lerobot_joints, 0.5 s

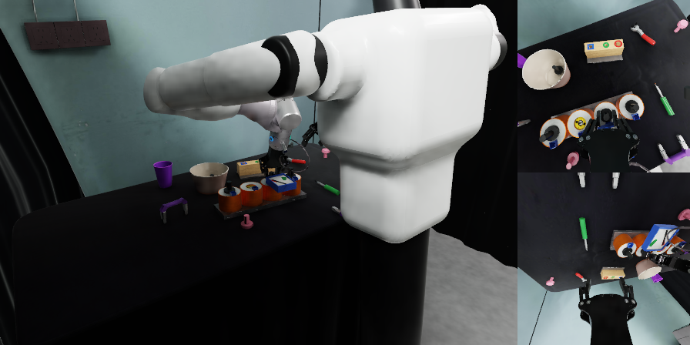R joints 111 60 -125 -117 -38 -18 44, 435 -175 167, 45 17 -88, -9 98 15, 71. L joints -83 19 106 -103 -128 11 65, 429 -9 96, 48 -14 -87, -30 -95 -1, 30. Camera -438 532 525, 80 -46 -39, -50 -87 -1
{"right_j1.pos": 110.6, "right_j2.pos": 60.1, "right_j3.pos": -125.4, "right_j4.pos": -117.4, "right_j5.pos": -37.9, "right_j6.pos": -17.6, "right_j7.pos": 44.4, "right_grip.pos": 98, "left_j1.pos": -83.1, "left_j2.pos": 19.4, "left_j3.pos": 105.9, "left_j4.pos": -103.2, "left_j5.pos": -127.7, "left_j6.pos": 11.0, "left_j7.pos": 65.0, "left_grip.pos": 41}

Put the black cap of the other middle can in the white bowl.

{"right_j1.pos": 110.6, "right_j2.pos": 60.1, "right_j3.pos": -125.4, "right_j4.pos": -117.4, "right_j5.pos": -37.9, "right_j6.pos": -17.6, "right_j7.pos": 44.4, "right_grip.pos": 100, "left_j1.pos": -83.9, "left_j2.pos": 19.4, "left_j3.pos": 106.7, "left_j4.pos": -103.3, "left_j5.pos": -127.9, "left_j6.pos": 10.4, "left_j7.pos": 64.5, "left_grip.pos": 0}
